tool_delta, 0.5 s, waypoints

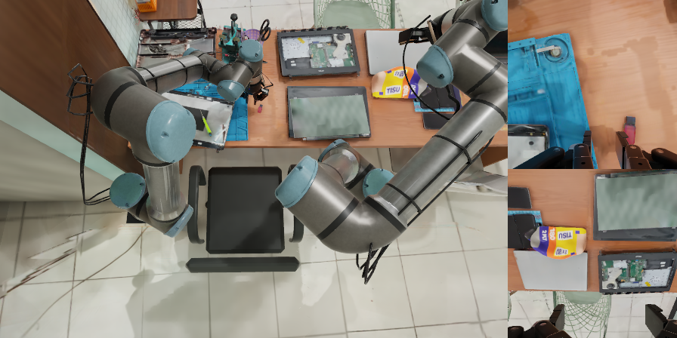R 462 693 586, 2 87 50, -100 3 -1, 87. L -9 1079 616, 0 100 0, 98 0 -19, 29. Camera 1136, 0 96 29, 100 0 0

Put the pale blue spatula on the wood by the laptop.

L467261493500500452501
